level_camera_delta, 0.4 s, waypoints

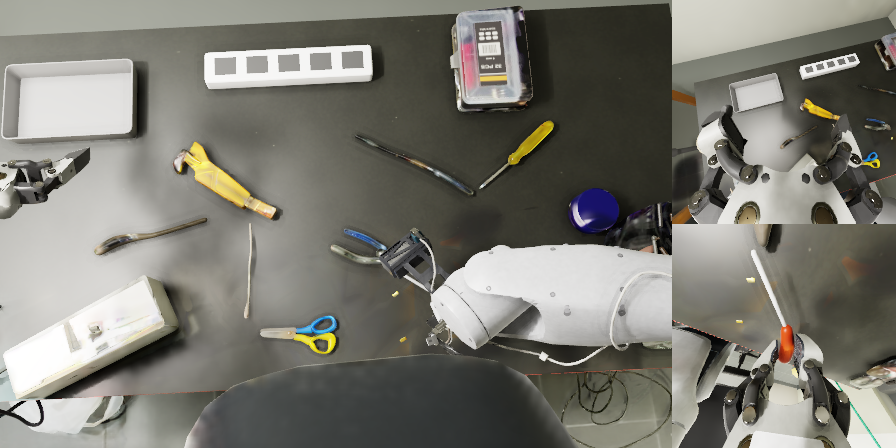R 171 914 58, 1 100 0, 78 -1 63, 22. L -351 675 238, 19 58 79, 98 -4 -21, 121. Camera 969, 0 98 20, 100 0 0

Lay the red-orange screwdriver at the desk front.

R473503488500564501478
